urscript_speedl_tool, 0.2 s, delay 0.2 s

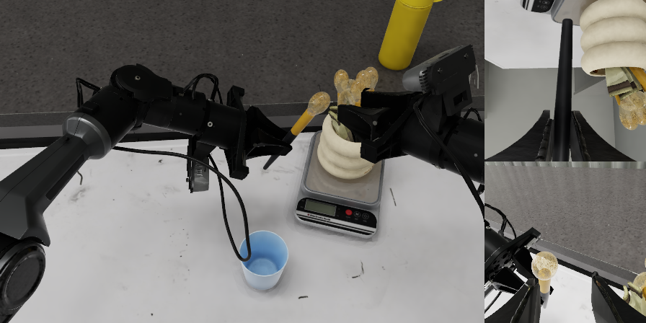R 142 413 381, -63 32 71, 77 15 62, 38. L 53 515 406, 88 46 6, -4 -5 100, 12. Camera 717, 0 81 59, 100 0 0

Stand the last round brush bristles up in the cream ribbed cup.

speedl(in_tool([-0.001, -0.003, -0.001, -0.01, -0.02, 0.00]), a=5) # right
rq_move(158) # right
speedl(in_tool([0.000, 0.000, 0.000, -0.01, -0.01, -0.01]), a=5) # left
rq_move(255) # left
